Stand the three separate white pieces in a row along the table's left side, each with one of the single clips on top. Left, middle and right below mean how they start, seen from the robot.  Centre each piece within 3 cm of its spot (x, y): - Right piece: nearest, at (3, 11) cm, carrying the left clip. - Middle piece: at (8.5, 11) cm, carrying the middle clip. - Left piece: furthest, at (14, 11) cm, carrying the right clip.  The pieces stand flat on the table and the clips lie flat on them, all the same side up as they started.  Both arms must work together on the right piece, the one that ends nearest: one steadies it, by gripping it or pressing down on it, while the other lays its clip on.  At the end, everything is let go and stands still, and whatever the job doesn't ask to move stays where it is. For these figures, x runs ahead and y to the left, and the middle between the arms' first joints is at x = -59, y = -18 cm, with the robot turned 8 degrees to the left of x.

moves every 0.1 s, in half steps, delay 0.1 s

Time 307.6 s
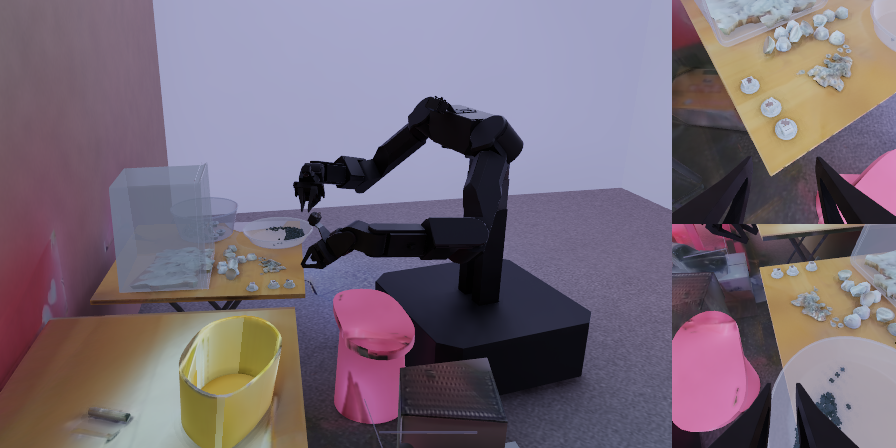C520 R475667733488551415401500515019e523657837 L481673643429560537546501589050e591648632

L504498495
hold
hold
hold
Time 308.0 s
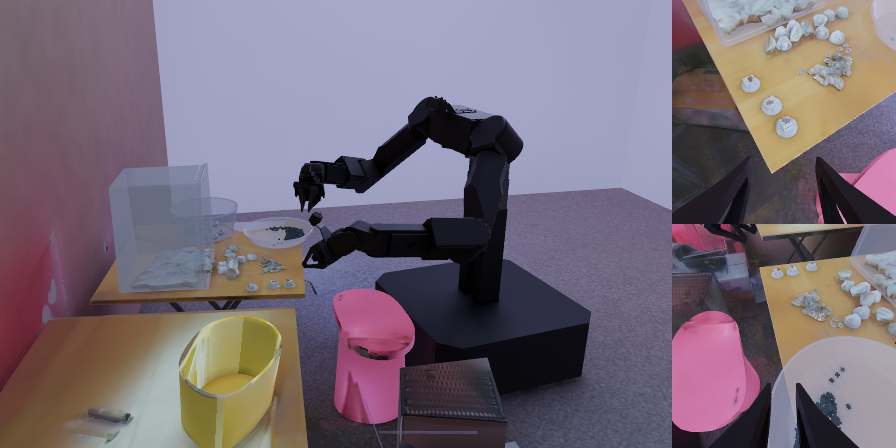C520 R475667733488551415401500515019e523657837 L482673642429560536546501589050e591648631

hold
hold
hold
hold
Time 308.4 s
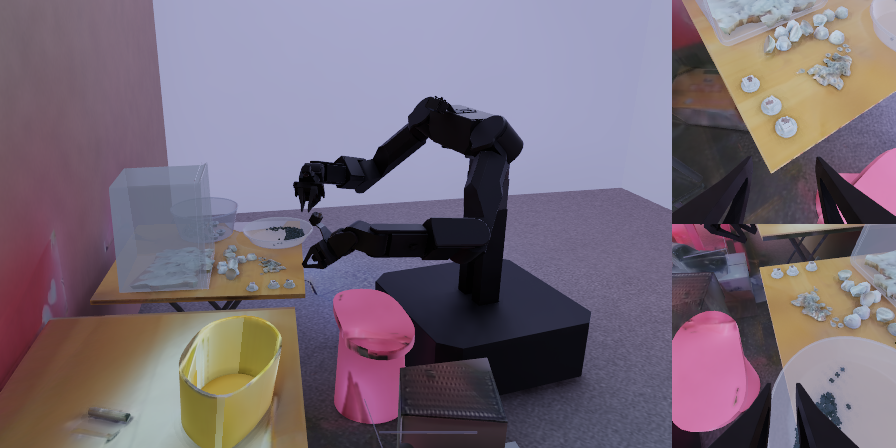C520 R475667733488551415401500515019e523657837 L482673643429560536546501589050e591648631

hold
hold
hold
hold
